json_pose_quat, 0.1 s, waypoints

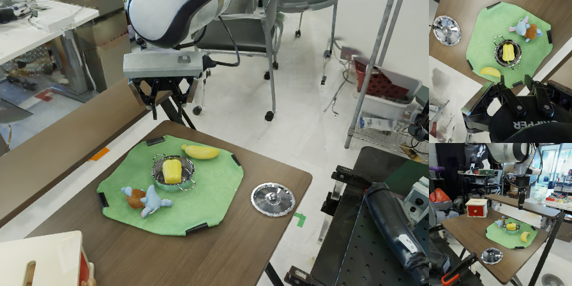R 725 -31 170, 0 -1 -100, 79 61 0, 50. Camera 300 456 620, 41 -65 -64, -85 -53 0
{"arm": {"position": [0.725, -0.031, 0.170], "rotation": [0.005, 0.442, 0.897, -0.005], "gripper": 0.050}}

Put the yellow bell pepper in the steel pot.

{"arm": {"position": [0.723, -0.029, 0.172], "rotation": [-0.002, 0.442, 0.897, 0.000]}}
